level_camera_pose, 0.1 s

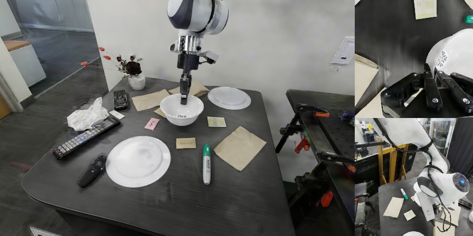R 31 377 566, -7 91 -42, -17 -42 -89, 7. Camera 441, 1 63 78, 100 -2 0
R508594391493591458483458411007

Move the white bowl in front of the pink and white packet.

R507597392492591459483458411000
